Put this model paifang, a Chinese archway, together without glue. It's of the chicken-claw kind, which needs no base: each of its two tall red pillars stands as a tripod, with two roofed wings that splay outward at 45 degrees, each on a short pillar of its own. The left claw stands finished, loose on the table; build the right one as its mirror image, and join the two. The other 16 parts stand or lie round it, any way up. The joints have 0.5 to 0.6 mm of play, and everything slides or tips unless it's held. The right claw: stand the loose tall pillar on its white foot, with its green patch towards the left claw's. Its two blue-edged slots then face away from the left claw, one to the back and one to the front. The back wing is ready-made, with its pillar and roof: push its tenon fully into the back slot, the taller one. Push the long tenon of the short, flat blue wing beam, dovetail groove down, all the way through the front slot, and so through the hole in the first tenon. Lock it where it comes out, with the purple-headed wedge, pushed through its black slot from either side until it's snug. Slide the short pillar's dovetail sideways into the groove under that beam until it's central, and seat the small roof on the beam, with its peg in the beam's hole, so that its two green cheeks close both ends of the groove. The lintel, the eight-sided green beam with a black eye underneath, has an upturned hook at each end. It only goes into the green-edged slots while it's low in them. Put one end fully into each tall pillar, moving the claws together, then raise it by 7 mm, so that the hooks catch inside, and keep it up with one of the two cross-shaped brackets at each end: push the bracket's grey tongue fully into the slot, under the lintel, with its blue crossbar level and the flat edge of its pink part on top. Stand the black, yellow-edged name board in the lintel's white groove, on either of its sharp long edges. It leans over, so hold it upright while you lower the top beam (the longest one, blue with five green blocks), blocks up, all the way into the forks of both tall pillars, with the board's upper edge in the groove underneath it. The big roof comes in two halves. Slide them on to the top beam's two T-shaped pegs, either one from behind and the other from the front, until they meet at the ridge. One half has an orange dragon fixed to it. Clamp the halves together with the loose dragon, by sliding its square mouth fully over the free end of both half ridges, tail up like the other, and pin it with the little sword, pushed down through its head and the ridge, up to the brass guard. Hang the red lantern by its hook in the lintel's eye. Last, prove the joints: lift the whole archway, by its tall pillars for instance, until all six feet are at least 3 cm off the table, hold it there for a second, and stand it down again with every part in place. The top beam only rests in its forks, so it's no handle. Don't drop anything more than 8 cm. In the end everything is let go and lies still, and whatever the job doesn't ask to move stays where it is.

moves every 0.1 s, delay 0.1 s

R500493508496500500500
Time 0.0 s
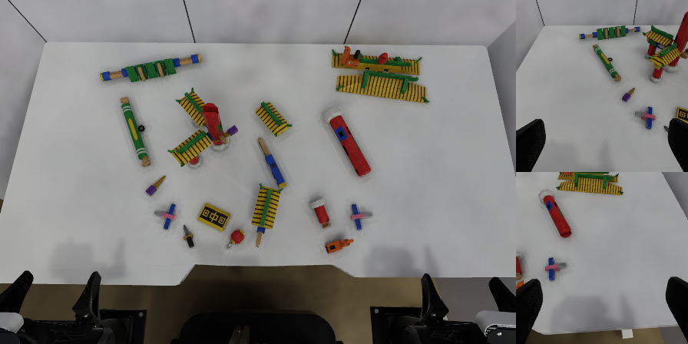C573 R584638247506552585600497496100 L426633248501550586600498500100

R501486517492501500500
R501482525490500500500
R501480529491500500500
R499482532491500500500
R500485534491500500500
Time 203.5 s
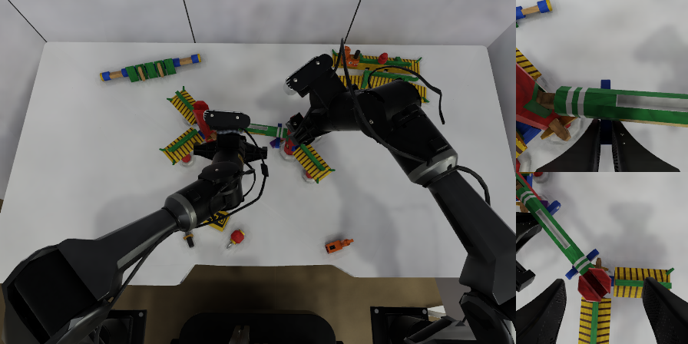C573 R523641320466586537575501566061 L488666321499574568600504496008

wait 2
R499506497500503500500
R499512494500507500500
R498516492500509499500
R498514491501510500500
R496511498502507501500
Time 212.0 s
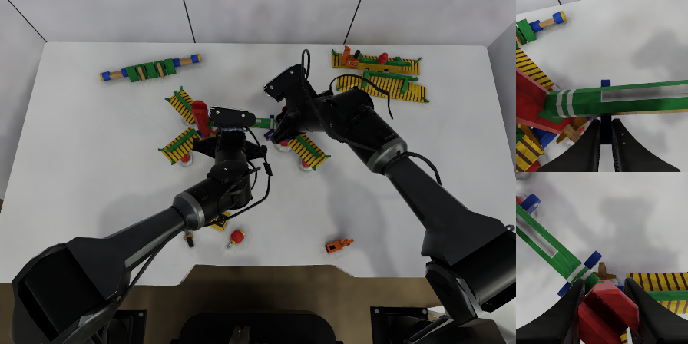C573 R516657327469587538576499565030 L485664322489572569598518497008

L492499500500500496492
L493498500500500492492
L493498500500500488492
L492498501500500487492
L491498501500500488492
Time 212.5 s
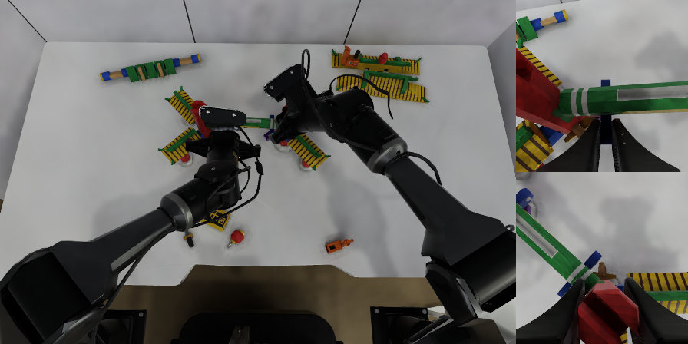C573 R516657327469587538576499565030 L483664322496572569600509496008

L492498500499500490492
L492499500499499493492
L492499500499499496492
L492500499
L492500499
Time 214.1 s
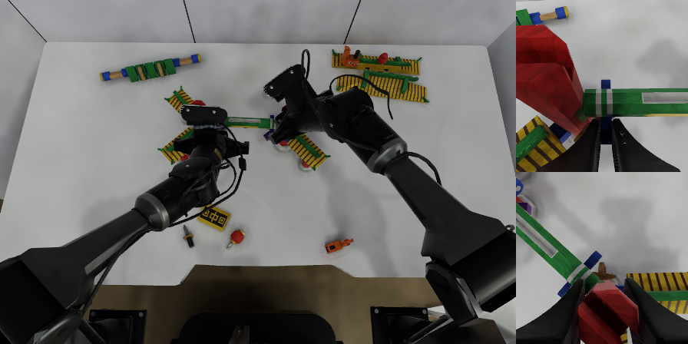C573 R516657327468587538576499565030 L480663322502573569600500496008

hold
R501500500500499500521 L499500500500500500514
R501500500500499500521 L499501500500500500510
R501500500500500500516 L499501500500500500507
L502502499
L502502499
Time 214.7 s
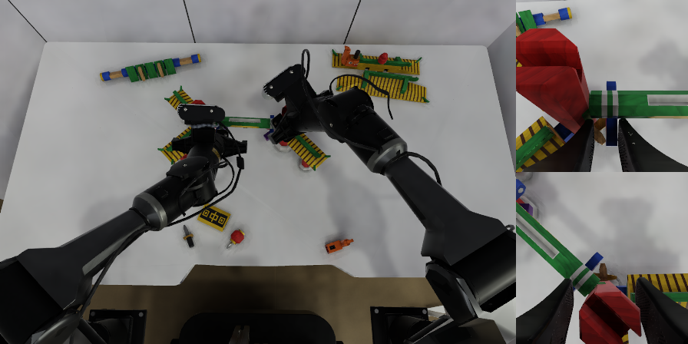C573 R515657327468587538576499565049 L479663322502573569600500497019

L502502499
hold
R504490495 L501496494
R508479491 L502489488
R511471487 L502485484
R513468485 L501483482
R514468485 L496471484
R515469485 L492459486
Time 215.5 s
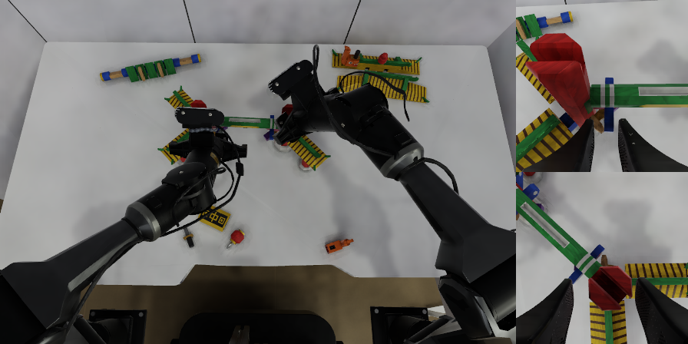C573 R518647323467586538576499565049 L478656318502572569600500496019

R526477480501505500500 L481444492500498500500
R537485476502510501500 L473434498500496499500
R551491470504515501505 L461435508501494499500
R560493468506519502505 L453440515501493500500
R564491466507520502506 L446460527501492500505
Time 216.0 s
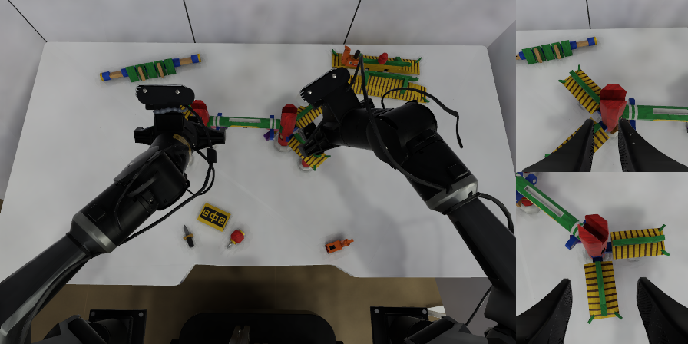C573 R533639312471584545583499555053 L465632318497572570600501503019

R565489466508521503500 L444474536501492500505
R565489466508521503500 L447499544501492500500
R565490465508521503500 L453518550501493500500
R565491464507520503500 L463537552501495499500
R564491464507520503500 L470544553502496498500
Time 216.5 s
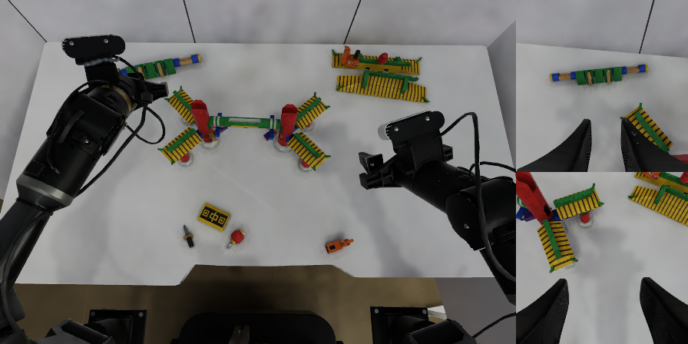C573 R560633298483577562596498528057 L441633335486572568598502517023

R556492467506518503500 L476549551504496498500
R547494470505515502500 L479551550504496498500
R534498476502510501500 L483554549504497498500
R523501482501506501500 L484557547504498498500
R511503489 L490552541504498498500
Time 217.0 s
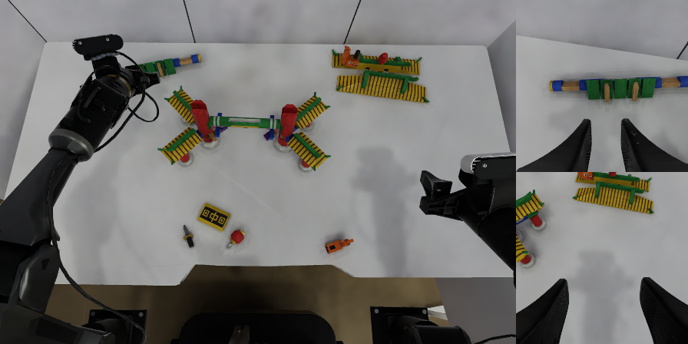C573 R579629288495570571600500508057 L431655351483572567597502523023

R504504494 L494547536504499499500
R500505496 L498535528504499499500
R500505496 L502526522504500499500
R500505496 L503512515504501498500
R500505497 L503502511503501498500
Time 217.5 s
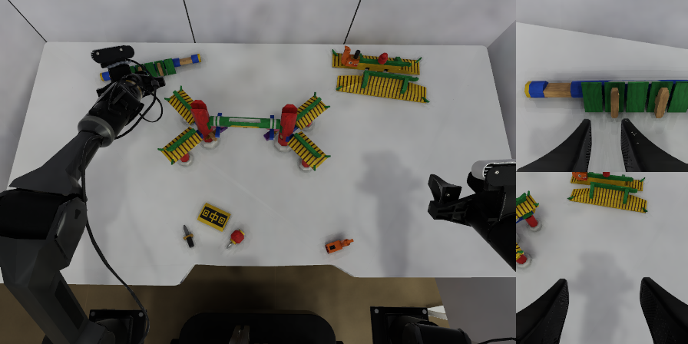C573 R581629287495570572600500507057 L428675361481571568597502525023

R500504498 L503497508503501498500
R500503498 L503496506503500499500
L503498505
L503498505
L503499504
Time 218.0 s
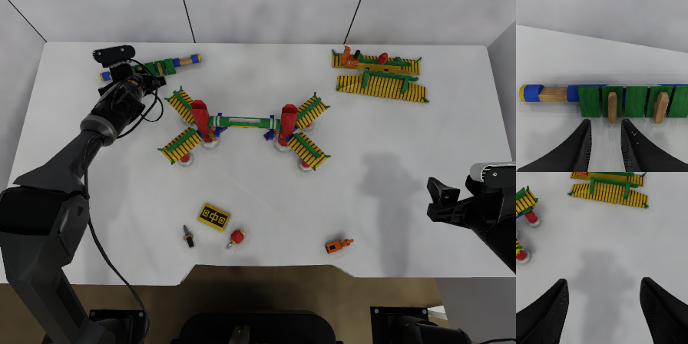C573 R581630286495571571600500507057 L428675362481570569597501525023

L502499503
L501499502
hold
hold
hold
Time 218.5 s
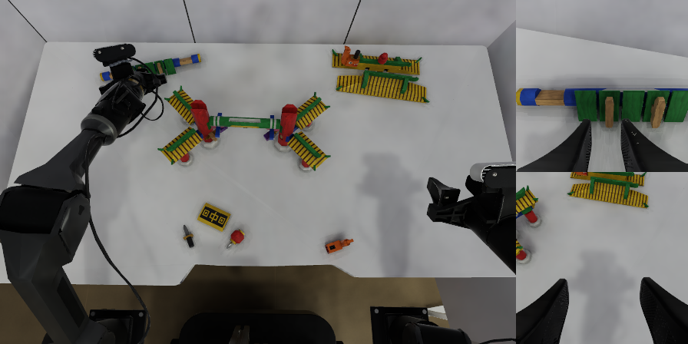C573 R581630286495571571600500507057 L428675363482569570597500525023

hold
L501504503500501499500
L502507506
L501511511
L499514513
L497512511
L497510509
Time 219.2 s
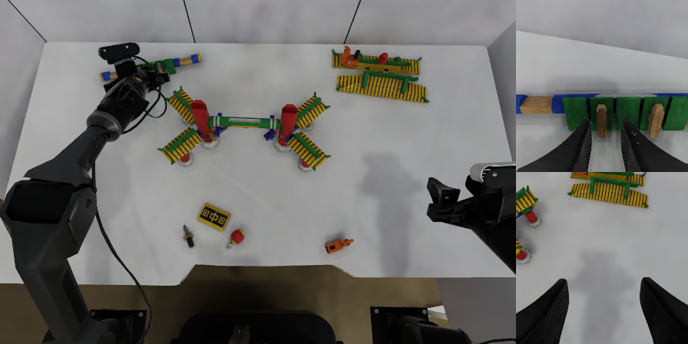C573 R581630286495571571600500507057 L429679368483569570597500524023

L498505505
L499502503
hold
hold
L500501499499500500477
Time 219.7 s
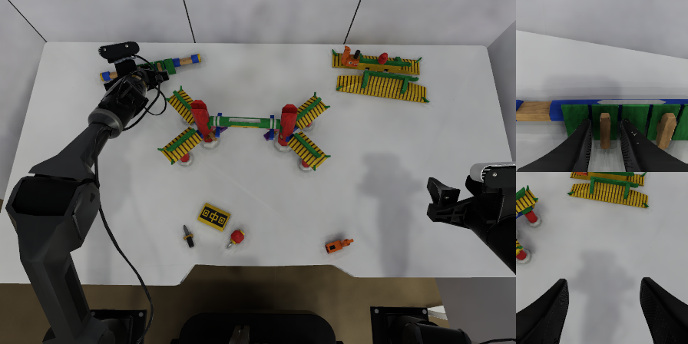C573 R581630286495571571600500507057 L428680369483569570597500524023

L500501499499500500477
L500501499500500500491
L500501499500500500493
L500501499500500500493
L500501499500500500493
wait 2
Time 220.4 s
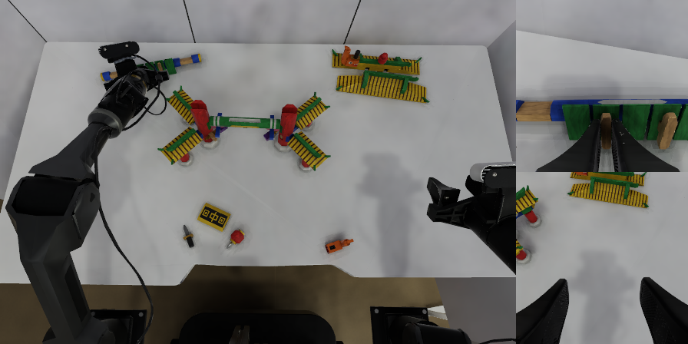C573 R581630286495571571600500507057 L428680369483569570597500524008

hold
hold
R496499501500495496500 L500492500
R492499501501489492500 L501483500
R487498502502481485494 L495469492501498499493
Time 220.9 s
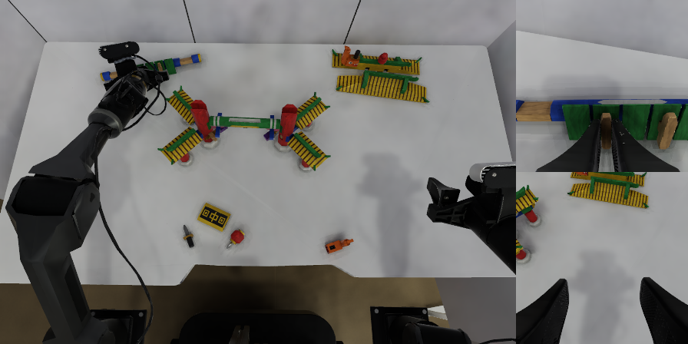C573 R580630286494571571599498510057 L428680369483570570597500524008

R484497502503475480494 L489455486503495497493
R481496503504470476492 L492441473504493494493
R480496504505466473495 L498436462503492491493
R479495505506464472494 L506438453501493488493
R478494506507464471495 L513442448500494486493
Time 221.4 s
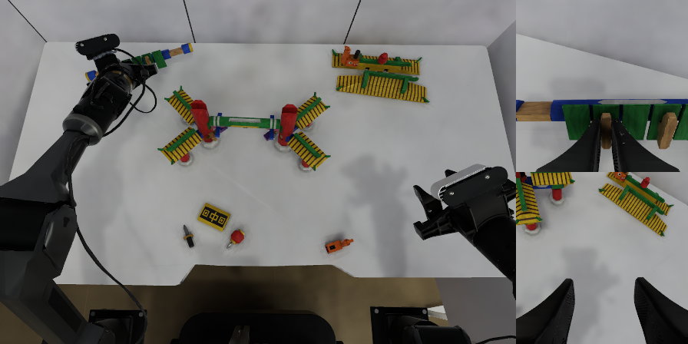C573 R573630285486571569585472545046 L426662360483569571595492531008

R478493506507464471493 L524448445499496484493
R477494507506464472495 L531453444498498483493
R479496507505464471493 L538459443497501481493
R478497506505464471495 L542463442496503480493
R478499504504464471500 L548469442495505480493
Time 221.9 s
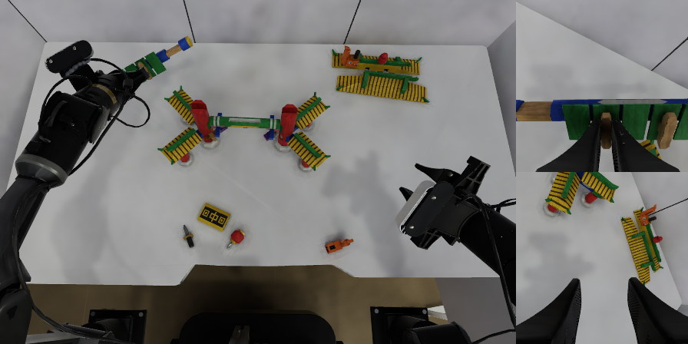C573 R562627287476571566529440575035 L438640335498572569587467536008

R478499504504464471500 L552473442494507480493
R479499504504464471500 L556480443491510480493
R479500504504464470500 L559485444490513480493
R481500504504467473500 L562492445488515481493
R483500504503471476500 L565496446486517482493
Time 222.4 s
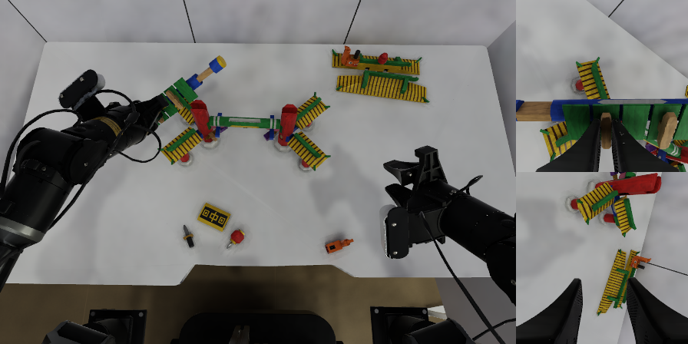C573 R553626287473576558465435568035 L460633313527576559579447532008

R487501503502478481500 L566501449484518484493
R490501503502483484500 L567504450483519486493
R494503503500490490500 L568509453481520488493
R497501503500495494500 L569514455480520489493
R499501503500498497500 L570518459479520491493
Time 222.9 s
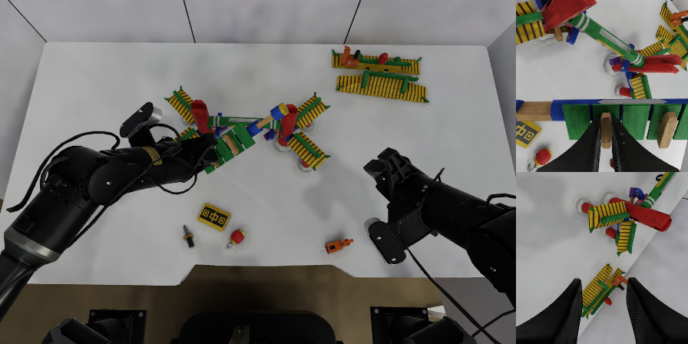C573 R549626287474580554440443556035 L487637294553580530574440529008

R500501503 L570520462479519492493
R500501503 L563521470481517495493
R499501503 L555522476484515496493
R499501502 L542519483489512498493
L532515488492509498493
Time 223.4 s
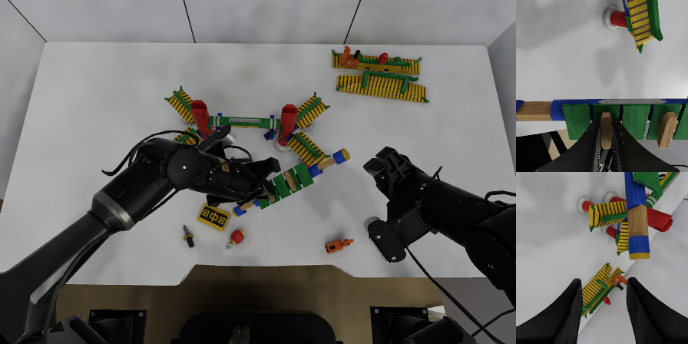C573 R549626288475580554439444555035 L510649284560580498577444530008

L520506492496506498493
L512499495498505498493
L507494496499504498493
L506493496500504498493
L505493495500503498493
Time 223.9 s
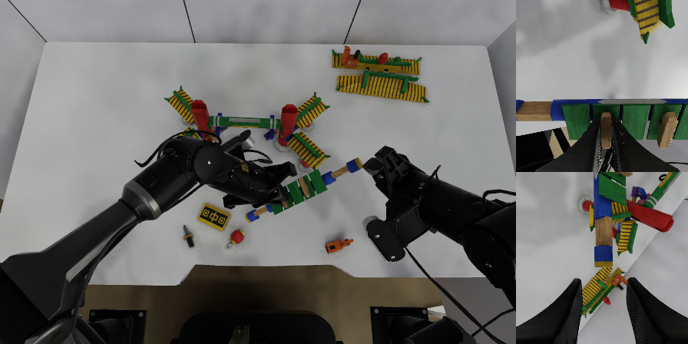C573 R549627288475580554439444556035 L514652283560580494577444530008

L505494495500503498493
L504495496500503498493
L503497497
L502498499
hold
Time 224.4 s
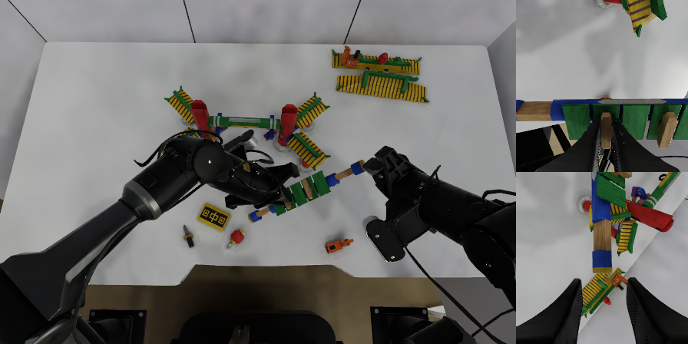C573 R549627288475580554439444556035 L515650282561579493577443528008

hold
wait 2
R500506504
R499512507
R497515510
R496517511
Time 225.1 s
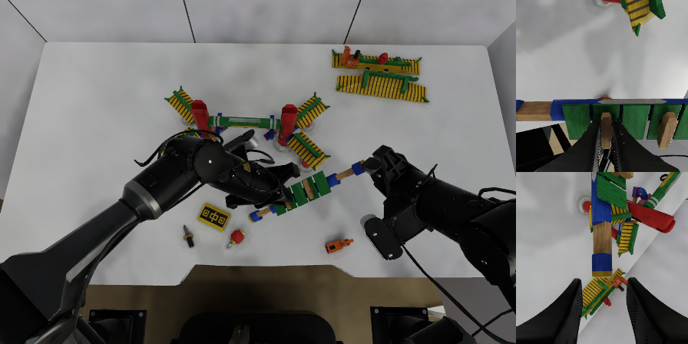C573 R548629289475581554439444556035 L515650282561579493577443528008

R496516511
R496515511
R497513510
R498511508
R499508506
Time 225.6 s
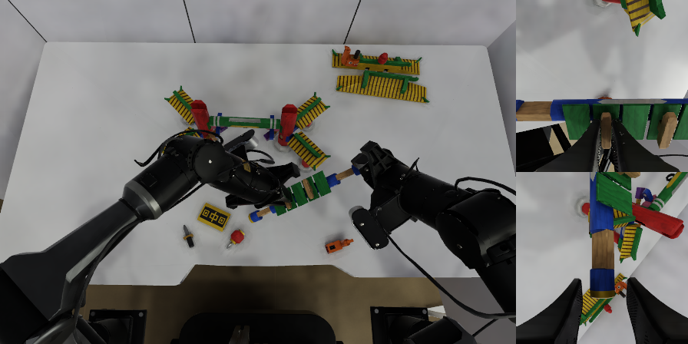C573 R546634293475581553439444556035 L515650282561579493577443528008

R500506504
R501504502
R501503501
R501502501500500500466
R501502501500500500466
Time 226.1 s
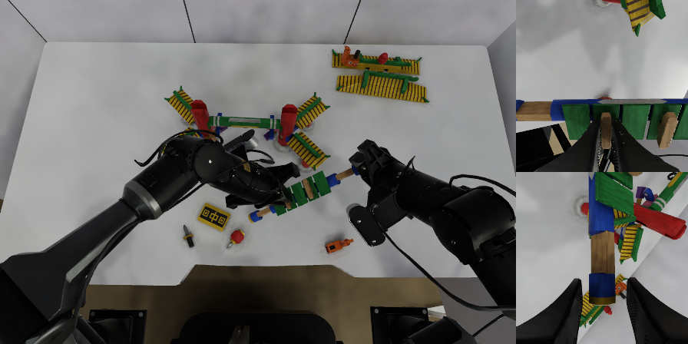C573 R546635294476581553439445556020 L515650283561579493577443528008

R501502501501500500481
R500501501501500500481
R500501501501500500481
hold
hold
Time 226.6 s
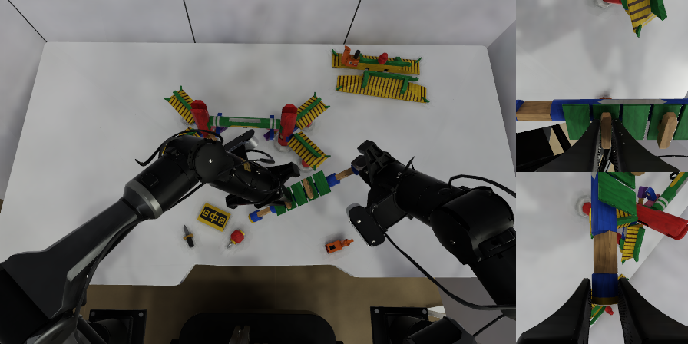C573 R546636294476581553439444556020 L515651283561579492577443528008

hold
hold
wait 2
L500499499500500500515
L500499499500500500515
L500499499500500500511
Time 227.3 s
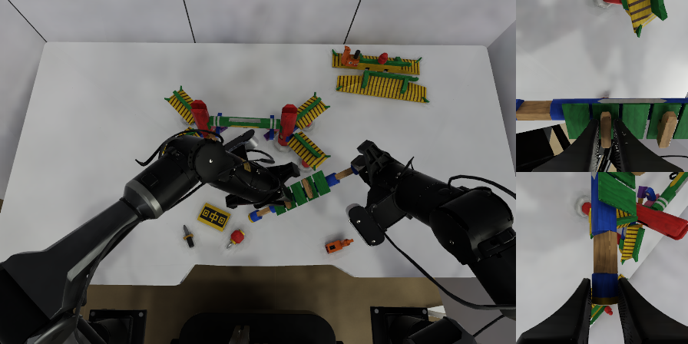C573 R546636294475581554439444556020 L515650282561579492577443528016

hold
L498501501
L498501501
L494495503
L489490505
L485484505
L483482505
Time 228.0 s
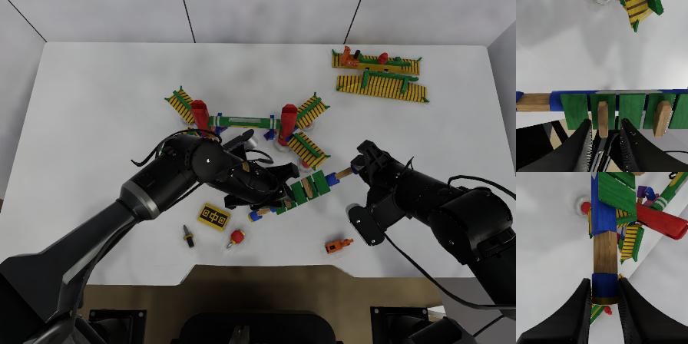C573 R546636294475580554438444555020 L514648282561579492577443528022

R506490503501503503490 L484492503509507503507
R512481507503506505490 L486503501518514506507
R522471513507512510490 L485513500527524509510
R529463517510516515490 L483519499532531511507
R538458523514521519490 L483520501535534512510
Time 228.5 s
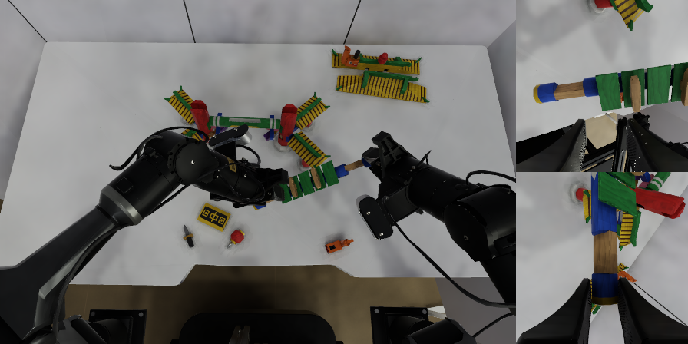C573 R553631298477577559449438560020 L508646281555584497584445496035

R543454527517524521490 L483520502535536512507
R547455530519526523490 L484519502534537513510
R550456531519527524490 L484518502534538514507
R552460532520528525490 L484518502532539515510
R554463532520529526490 L484517503531540515507
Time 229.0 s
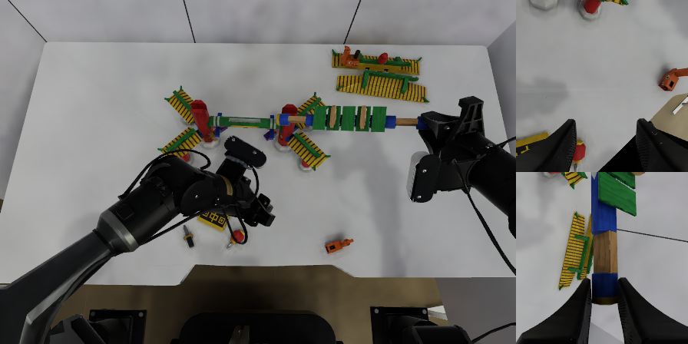C573 R573616310484556581494417556020 L501653280541591510570475433051

R551471530519527524490 L484517503530540516511
R547480528516525522490 L485516502529541516508
R536491522512519517490 L485516502528541517510
R528499516508515513490 L486516502526542517507
R517501509505509509490 L486516502525542518510
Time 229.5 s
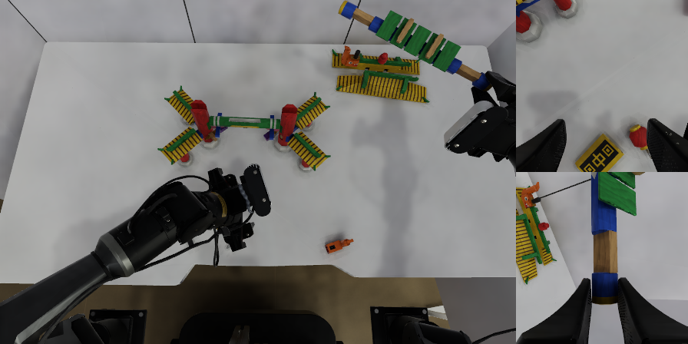C573 R588608320498536593529411535020 L495659279531593522527513405066

R510501504503505505490 L486515502524543518507
R506500502502503503490 L487515501523543519510
R504500502501502502490 L487515501523544519507
R504501501 L487515500522544520500
R504501501 L488515500521544520500
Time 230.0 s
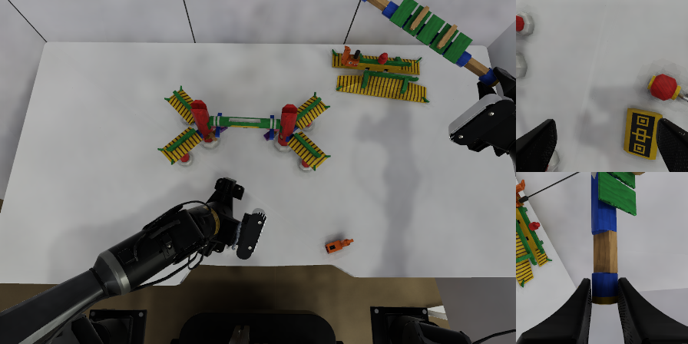C573 R591608321501534594535412531020 L489665279524592532462540417081

R504501501 L488515499520544520500
R502501501 L488515499519544520500
L488515499518545521500
L488515498517545522500
L488515498517545522500
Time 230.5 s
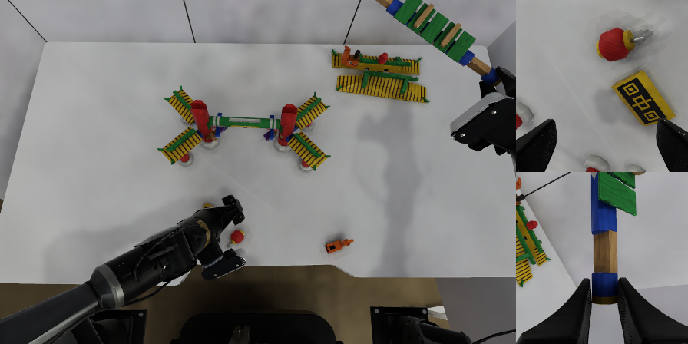C573 R592608322502533594536412530020 L482671278520589541409533473081

L487516498516545522500
L489515498514541520500
L490513498512537519500
L492510499509529515500
L493509499507523511500
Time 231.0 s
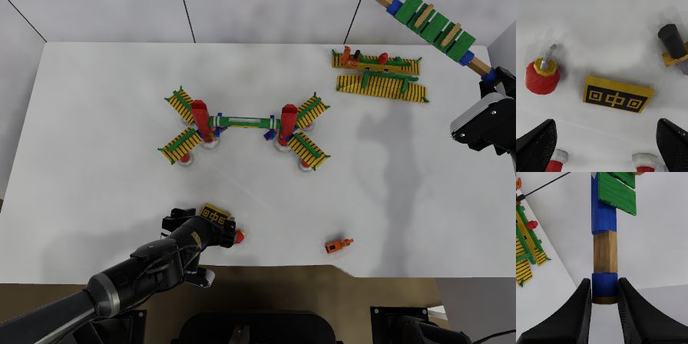C573 R592609322502533594536412530020 L478676276520587545405507530081

L495506499504514506500
L497505499502508503500
L499503500501503501500
L499503499
L499503499
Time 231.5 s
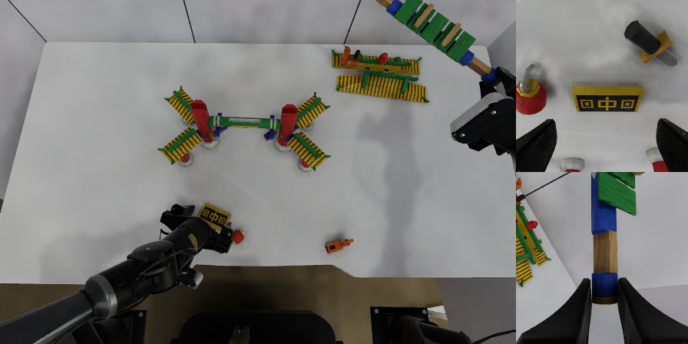C573 R592609322502533594536412530020 L477677276521586546409501541081

L498503499
L499503499
L499502500
hold
hold
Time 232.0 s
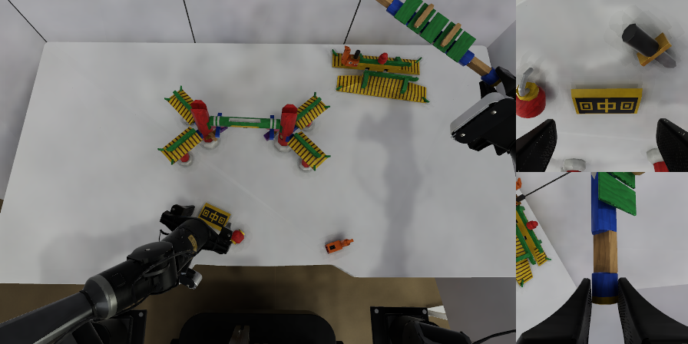C573 R592609322502533594536412530020 L476677276522586546409501541081

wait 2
L501506501
L501512502
L503518506
L505522509
L505518508
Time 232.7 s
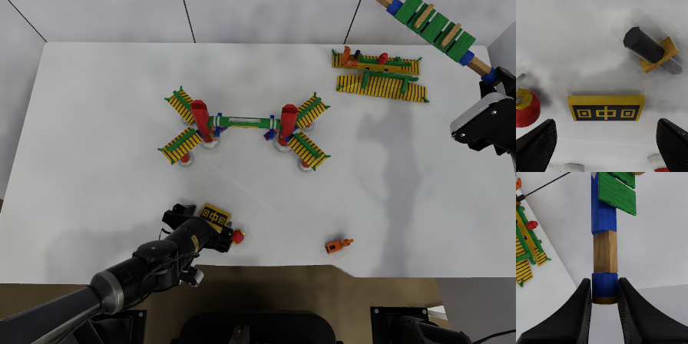C573 R592609322502533594536412530020 L477682278521586546409501541081

L504514507
L502508504
L502504503
L501503502
L501503501
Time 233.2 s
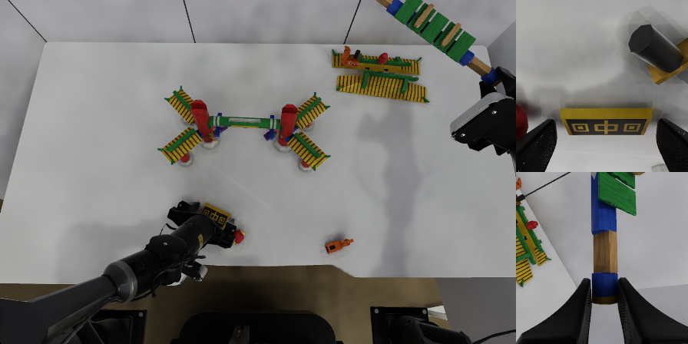C573 R592609322502533594536412530020 L478685280522586547409500542081

L501503501499499500460
L501503500499499501460
L501503500499499501460
L500503500499499501460
L500503499499499501460
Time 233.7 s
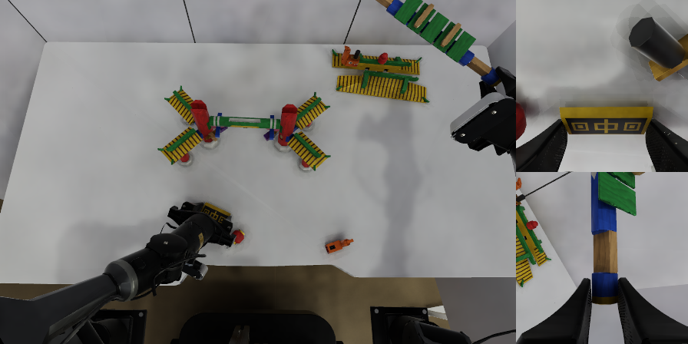C573 R592609322502533594536412530020 L478685280522586547409501541063

L499503498499500501460
L499502498
L499502498
L499502499
L499502499
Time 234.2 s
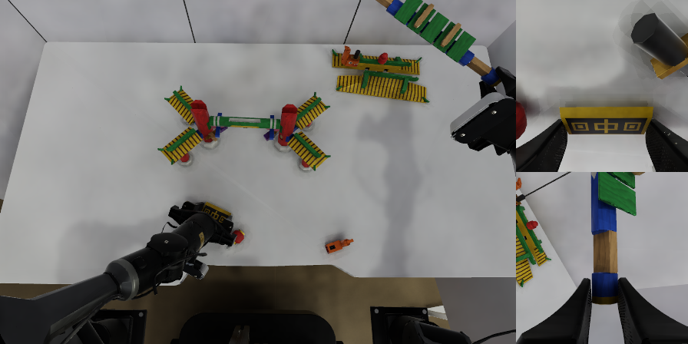C573 R592609322502533594536412530020 L478685280522586547409501542063

L499502499
L499502499
L499502499
L499502499
R488504501498497500490 L500494499
R475509502497494500490 L500486499500500500490
R459516504494489500490 L503483504499490494490
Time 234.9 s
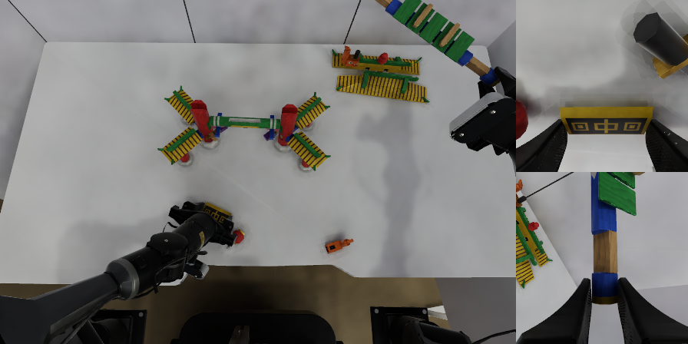C573 R589609322499534594536413532020 L478685280521587545409501541063

R449521504492486499490 L505481510500479489490
R438525505491484499490 L509476518500467482490
R431528505489482499490 L510474522500460478490
R427529505489481499490 L510474524500458476490
R427527505489481499490 L510475525500457475490
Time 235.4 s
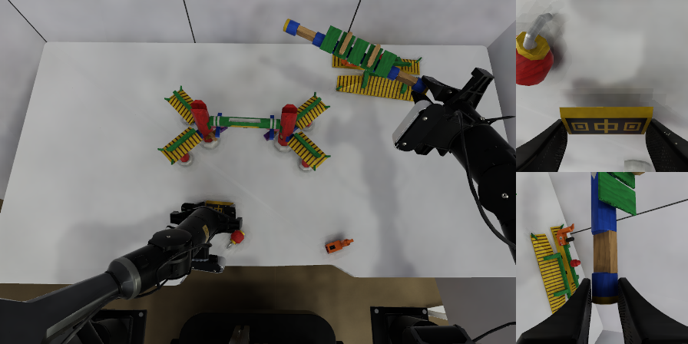C573 R563621324478547586525418551020 L481679284519584550403523498063

R427524505490481500490 L510476525500457474490
R427523504490481500490 L510475525501457474490
R433521504491483500490 L509475524502458472490
R440519503492484500490 L509474524502458471490
R453513502494488501490 L509474524503458470490
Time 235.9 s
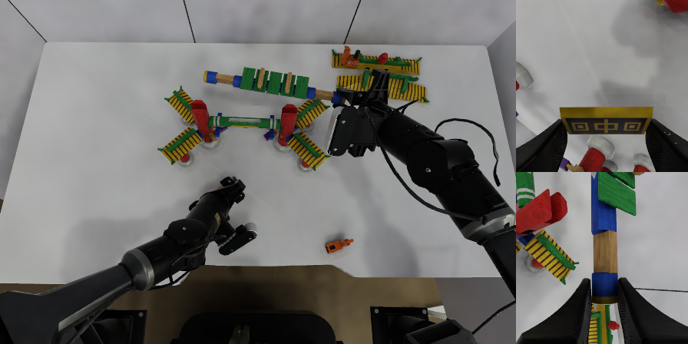C573 R533633325459559569509427568020 L485673293514579560435553445063

R464508502495490500490 L509473524503459469490
R479506501498494500490 L509473524504460468490
R490506500499497500490 L509473524505461467490
R496507500 L509472524506461466490
R499508500 L508472524506462466490
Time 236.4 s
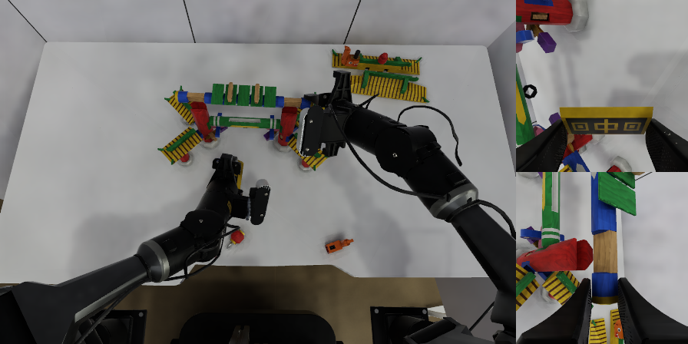C573 R525638325454563563504431572020 L488668301510573567494568427063

R499505500 L508471524507463464490
L507471523507463464490
L508470523508464462490
R500498500 L507470523509465462490
R500498500 L507470522510467461490
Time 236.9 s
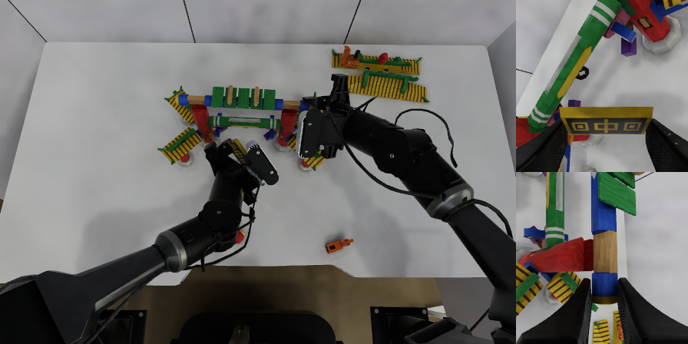C573 R524640325453563562504431572020 L491661310504565576567555450063

L507470522511467460490
L506471520511471463490
L505472518510474466490
L504474515509481474490
L503476512508485479490
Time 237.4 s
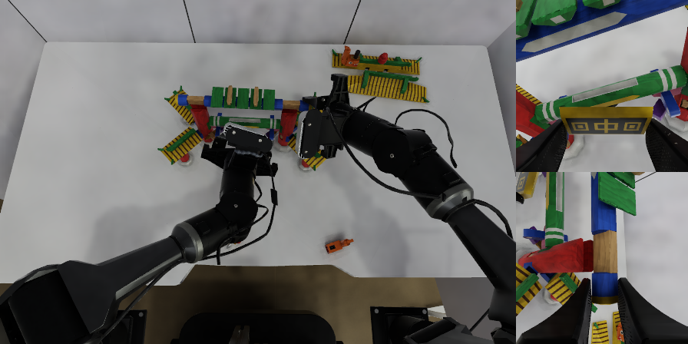C573 R524640325453563562503431572020 L494656317499556583598518488063

L501480513507491487490
L500482514505495493490
L499483516505498497490
L498484517504499499490
L499485517504500499490
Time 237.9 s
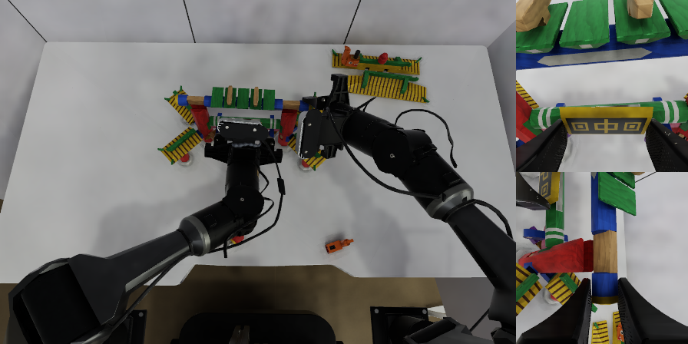C573 R524640325453563562503431572020 L494655321498554584600509497063

L500484517504501499490
L501485513503501499490
L501486509503501499490
L500486507503501499490
L500487506503500498490
